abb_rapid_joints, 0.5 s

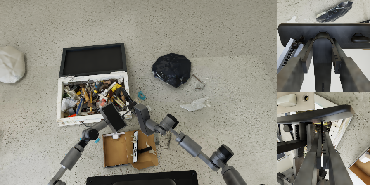R joints 140 -93 -142 -64 23 54 118, 530 26 186, 61 41 -67, -65 -22 -73, 2. L joints -102 -91 125 -76 -57 23 -108, 563 41 192, 59 -75 -31, 81 51 29, 22. Camera 15 8 1428, 46 -1 -89, -5 -100 -1
T_ROB_R: MoveAbsJ [140.0,-93.3,-141.5,-63.7,23.5,53.6,117.5], vmax, fine, tool0;
T_ROB_R: g_MoveTo 2.3;
T_ROB_L: MoveAbsJ [-101.6,-90.8,124.8,-75.8,-56.8,22.5,-107.6], vmax, fine, tool0;
T_ROB_L: g_MoveTo 21.8;

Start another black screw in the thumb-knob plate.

T_ROB_R: MoveAbsJ [140.1,-92.8,-141.5,-63.5,23.8,53.1,117.1], vmax, fine, tool0;
T_ROB_R: g_MoveTo 0.0;
T_ROB_L: g_MoveTo 0.0;
